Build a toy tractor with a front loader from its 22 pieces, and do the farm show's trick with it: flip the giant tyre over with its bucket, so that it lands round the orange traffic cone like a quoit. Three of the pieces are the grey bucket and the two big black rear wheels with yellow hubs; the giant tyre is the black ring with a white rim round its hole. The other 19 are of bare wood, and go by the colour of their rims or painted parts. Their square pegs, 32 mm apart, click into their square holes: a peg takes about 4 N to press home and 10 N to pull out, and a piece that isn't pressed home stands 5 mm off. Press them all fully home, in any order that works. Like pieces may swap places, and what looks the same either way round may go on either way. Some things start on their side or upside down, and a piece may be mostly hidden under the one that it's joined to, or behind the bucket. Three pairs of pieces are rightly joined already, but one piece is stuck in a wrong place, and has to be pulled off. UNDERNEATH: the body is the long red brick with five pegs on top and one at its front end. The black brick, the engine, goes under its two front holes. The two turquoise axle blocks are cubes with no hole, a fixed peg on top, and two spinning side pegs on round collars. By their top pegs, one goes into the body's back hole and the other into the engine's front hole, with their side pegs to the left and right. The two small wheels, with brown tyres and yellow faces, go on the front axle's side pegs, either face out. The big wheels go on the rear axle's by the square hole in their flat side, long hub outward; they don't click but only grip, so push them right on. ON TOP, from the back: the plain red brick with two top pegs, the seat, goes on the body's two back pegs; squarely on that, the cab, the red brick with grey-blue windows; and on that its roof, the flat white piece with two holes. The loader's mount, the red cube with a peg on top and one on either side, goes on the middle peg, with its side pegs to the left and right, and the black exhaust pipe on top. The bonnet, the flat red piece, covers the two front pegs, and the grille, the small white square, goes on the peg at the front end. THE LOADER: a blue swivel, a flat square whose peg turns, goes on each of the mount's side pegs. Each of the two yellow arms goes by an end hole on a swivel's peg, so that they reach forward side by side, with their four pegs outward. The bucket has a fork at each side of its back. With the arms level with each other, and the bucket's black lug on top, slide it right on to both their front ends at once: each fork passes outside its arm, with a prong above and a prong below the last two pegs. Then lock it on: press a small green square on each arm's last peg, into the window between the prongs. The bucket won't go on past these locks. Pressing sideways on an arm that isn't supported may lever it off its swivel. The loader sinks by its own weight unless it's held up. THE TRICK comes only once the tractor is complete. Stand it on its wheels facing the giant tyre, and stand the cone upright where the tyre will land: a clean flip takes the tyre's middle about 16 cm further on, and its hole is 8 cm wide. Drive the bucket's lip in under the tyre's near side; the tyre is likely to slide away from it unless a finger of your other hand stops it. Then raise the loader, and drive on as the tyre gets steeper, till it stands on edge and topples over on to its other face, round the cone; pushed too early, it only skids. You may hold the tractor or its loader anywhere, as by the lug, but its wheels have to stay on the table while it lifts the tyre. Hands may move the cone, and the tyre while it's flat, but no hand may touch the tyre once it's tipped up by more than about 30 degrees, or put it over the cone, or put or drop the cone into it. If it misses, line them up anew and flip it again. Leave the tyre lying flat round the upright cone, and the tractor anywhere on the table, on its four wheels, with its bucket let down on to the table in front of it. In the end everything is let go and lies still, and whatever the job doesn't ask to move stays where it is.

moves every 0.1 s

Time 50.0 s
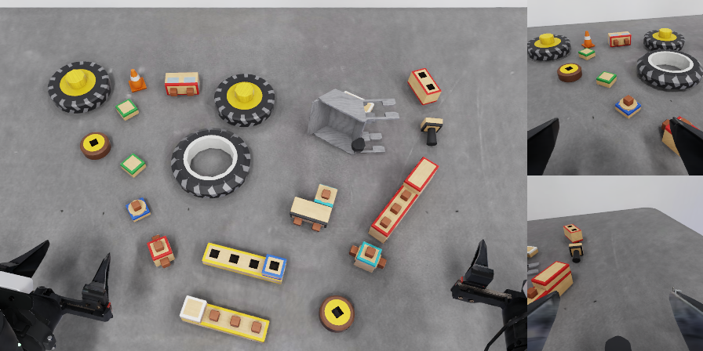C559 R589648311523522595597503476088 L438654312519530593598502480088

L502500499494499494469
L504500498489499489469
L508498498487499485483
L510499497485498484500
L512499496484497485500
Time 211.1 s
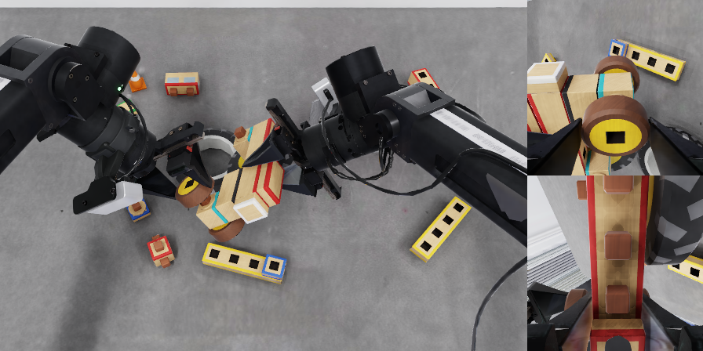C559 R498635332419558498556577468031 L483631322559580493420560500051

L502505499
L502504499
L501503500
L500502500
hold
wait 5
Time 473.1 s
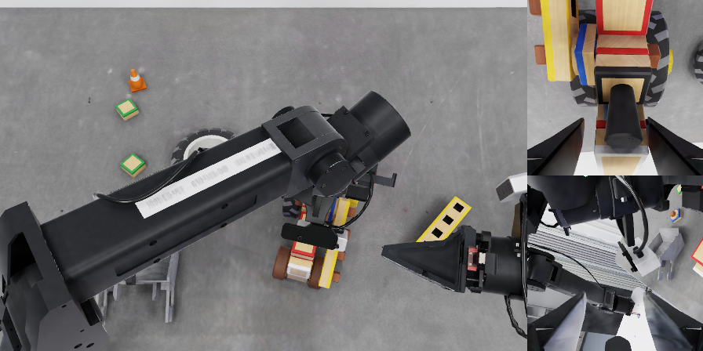C559 R534615296404520521526591531046 L526640337514585551403501525050

L497505495497500501500
L497505495497500501500
L498504496
L499502497
L499501498
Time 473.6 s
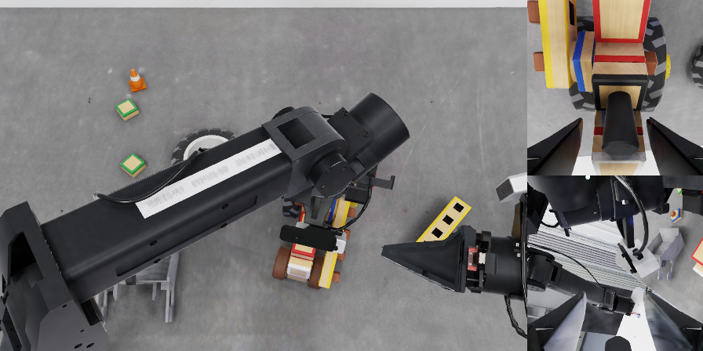C559 R534615296404520521526591531046 L525641336513586549403501525051

hold
hold
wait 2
L499494497
L498489494
L498485492
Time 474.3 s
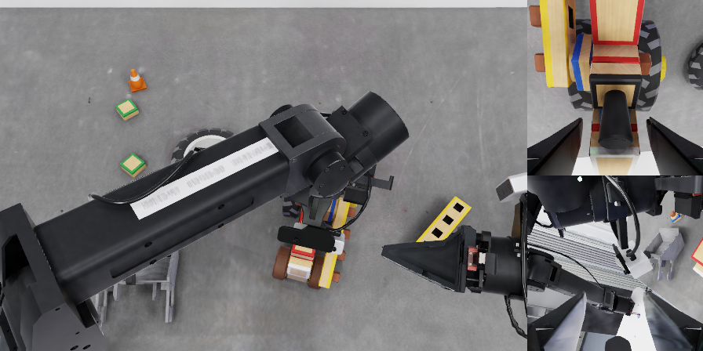C559 R534615296404520521526591531046 L524639335513586549403501525051

L499484491
L497481490
L496478488
L487478491497495498506
L480480494493490495506
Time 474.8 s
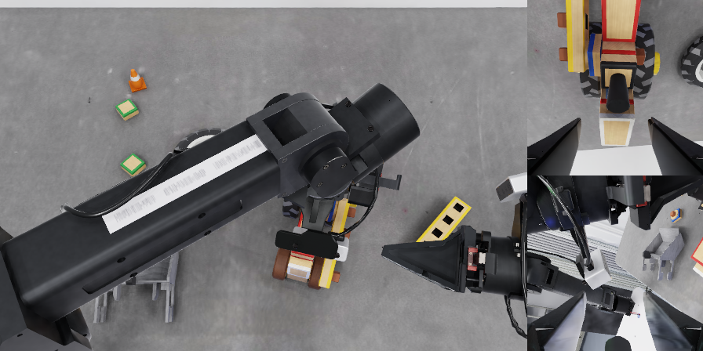C559 R534615296404520521526591531046 L522629329514587547403504523055

L471491503491488493500
L465500511491488492500
L472503511493491493500
L477504512495492492500
L474507515495492491500
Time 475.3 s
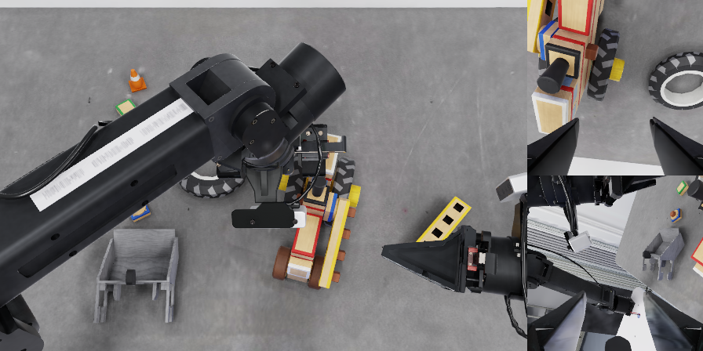C559 R534615296404520521526591531046 L509629333515591539401514506057

L473507516494492491500
L471507519495491492500
L472509517496492492500
L472509517496492491500
L472508519496492491500
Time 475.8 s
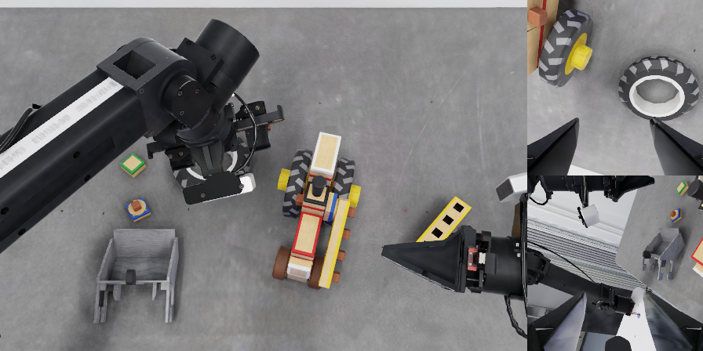C559 R534615296404520521526591531046 L492634342522592533405527487057

L473509520496493491500
L473510519497494492500
L473510519497494492500
L473509519498493491500
L473510519498493491500
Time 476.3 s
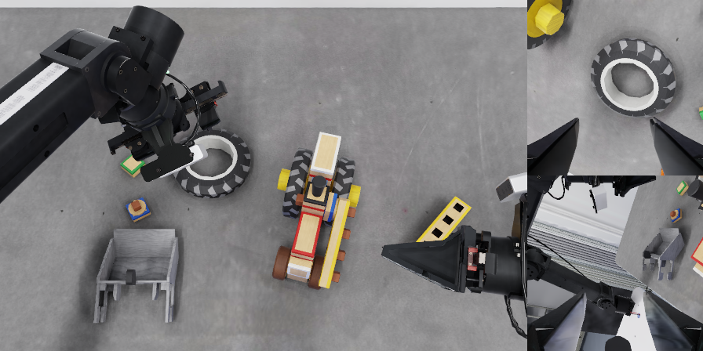C559 R534615296404520521526591531046 L477640351529591530412537472057

L474511519498494492500
L474511520498494492500
L474514520497494492500
L473514520497493491500
L473514520498493491500
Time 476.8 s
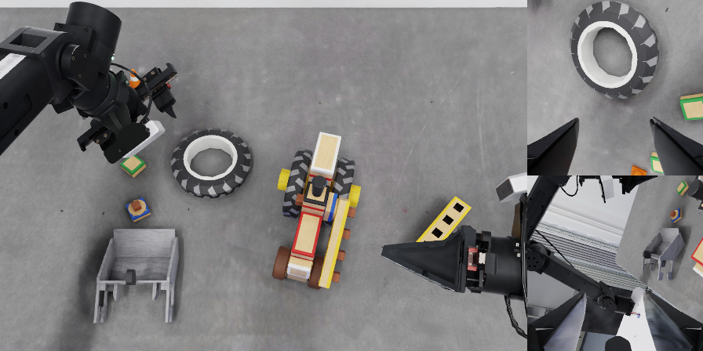C559 R534615296404520521526591531046 L462646360536588530421546459057

L474514520498494491500
L474515521498494491500
L474515522499494491500
L475513522500493491500
L475513522500493491500
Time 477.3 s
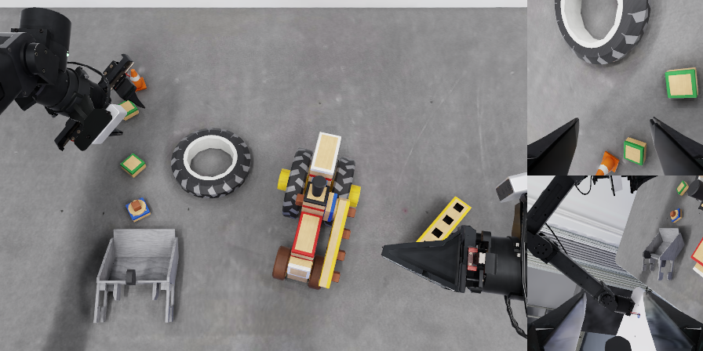C559 R534615296404520521526591531046 L449653370544584532434554448057

L475515523499493491500
L475515523499492490500
L477517522499492490500
L478516523500492490500
L481515521500492490500
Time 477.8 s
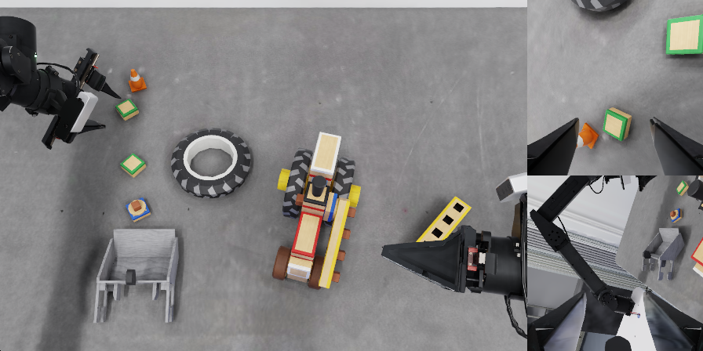C559 R534615296404520521526591531046 L437661380551578537449561439057

L487510515500495492500
L493510513500495493500
L497511513501495493500
L497511513501495493500
L497510510500496494500
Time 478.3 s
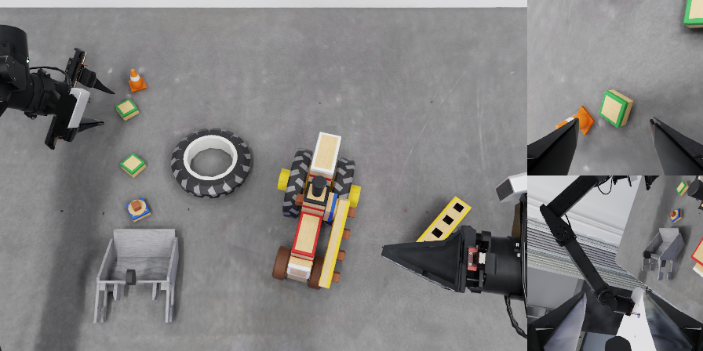C559 R534615296404520521526591531046 L433665385554573541460566436057

L498509508500496495500
L498507508500497496500
L498506508500497496500
L498506505500498496500
L499503503487482487500
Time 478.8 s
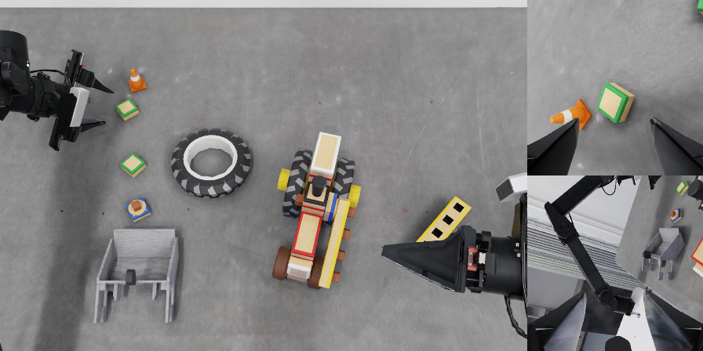C559 R534615296404520521526591531046 L432668388556571543470566431057

L500502502474467477500
L500503501467457471500
L501503500465455470500
L501502500464454469500
L500501501464454469500
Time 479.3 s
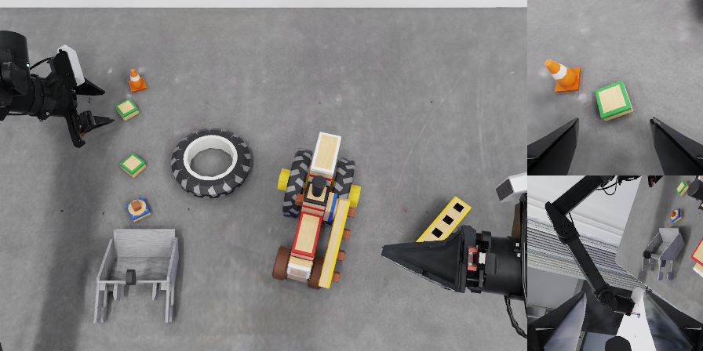C559 R534615296404520521526591531046 L431669388555571544544520413057

L502503503477471480500
L504505504490487491500
L503505503497497497500
L501503503
L501503503
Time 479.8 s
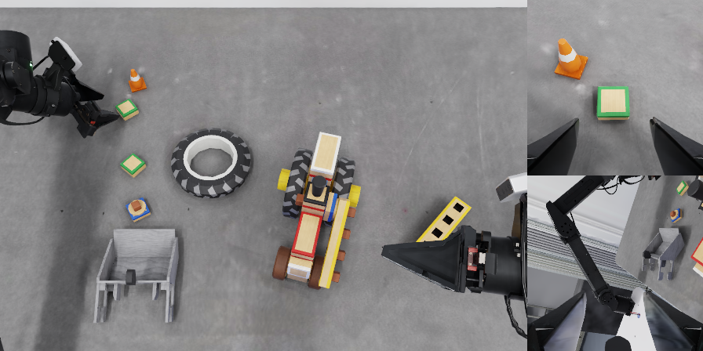C559 R534615296404520521526591531046 L432670389555571544561501421057

L500502502
L500502502
hold
hold
hold
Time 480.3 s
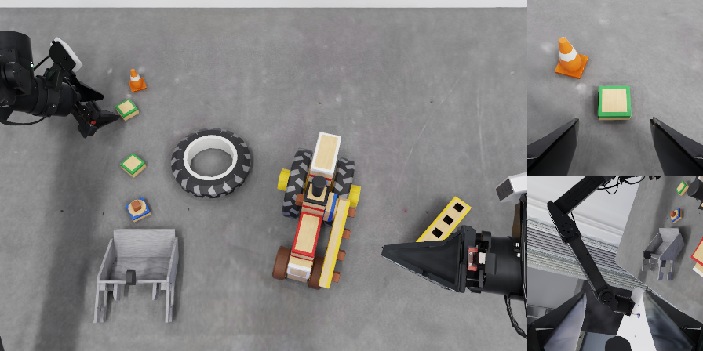C559 R534615296404520521526591531046 L432670389555571544561501421057

hold
L504504504501499499500
L507508506
L506508504
L505508503
L505507503
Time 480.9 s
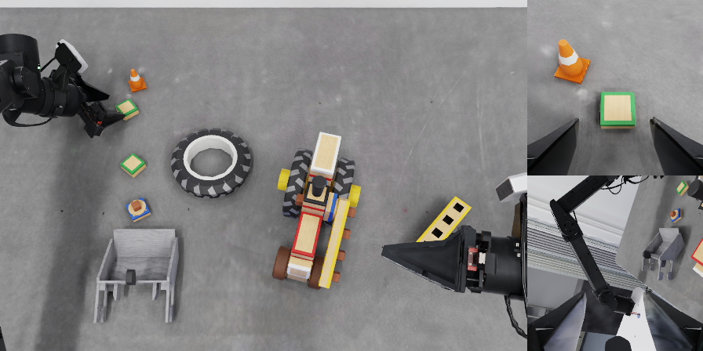C559 R534615296404520521526591531046 L434673391556570545562501421057

L505508503
L504506504
L503506505
L502506505
L501505503
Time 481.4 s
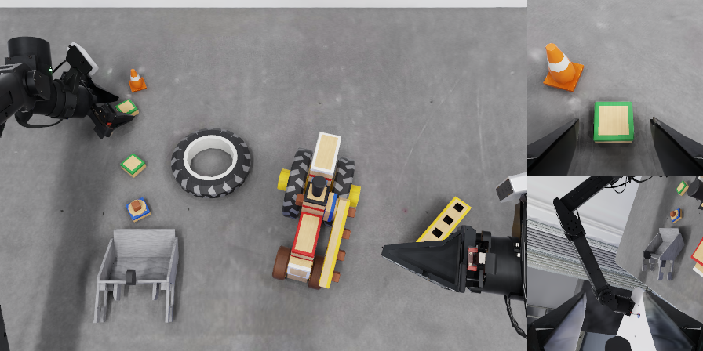C559 R534615296404520521526591531046 L437676393557569544561500421057

L500503502500499502460
L498502501500499502460
L498502501500499501460
L499502500500499501470
L499502500500499501470
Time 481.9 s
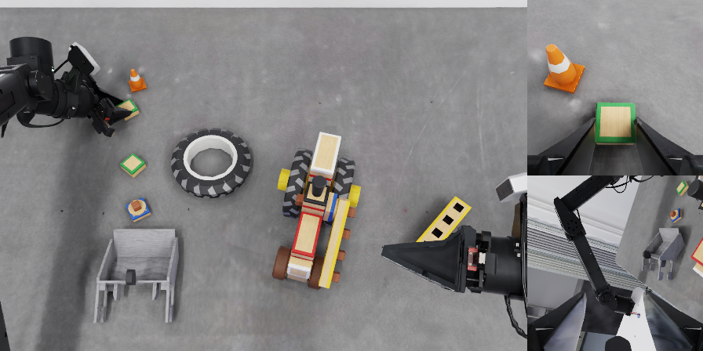C559 R534615296404520521526591531046 L437676393556569545562501421030

L499501500499499501470
L499501499
L499502499
L499502499
L499501499
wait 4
R508495506500505500500
R516489511500510500500
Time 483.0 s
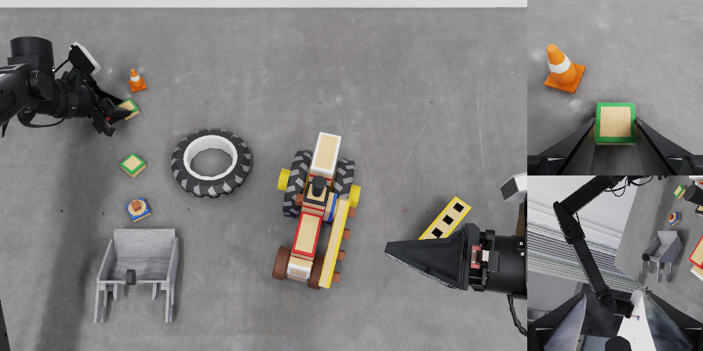C559 R535614297405520524527591531046 L437676393556570545562501421030

R523484515500513500500
R526482517499513500500
R526482516499512500500
R525482515500513501500
R526481516500514501500
